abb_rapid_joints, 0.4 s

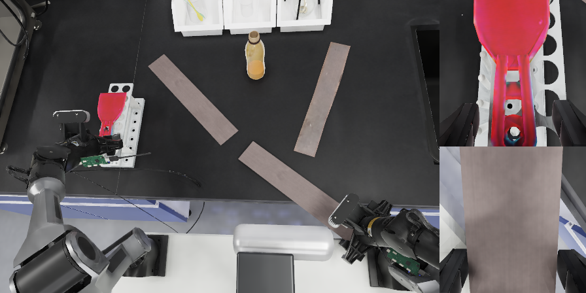R joints 45 56 -7 3 37 -8, 69 -217 2, 10 15 -98, 80 -60 -1, 64. L joints 37 74 -36 -40 35 65, 270 405 117, 59 -1 -81, 1 -100 2, 53. Camera -20 -9 834, 34 14 -93, 4 -99 -14
T_ROB_R: MoveAbsJ [45.4,55.9,-6.7,3.5,36.6,-8.4], vmax, fine, tool0;
T_ROB_R: g_MoveTo 64.3;
T_ROB_L: MoveAbsJ [37.5,74.4,-35.9,-39.5,34.8,64.9], vmax, fine, tool0;
T_ROB_L: g_MoveTo 53.2;

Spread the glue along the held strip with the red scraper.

T_ROB_R: g_MoveTo 24.1;
T_ROB_L: MoveAbsJ [37.2,75.7,-34.0,-43.2,31.5,69.3], vmax, fine, tool0;
T_ROB_L: g_MoveTo 53.0;
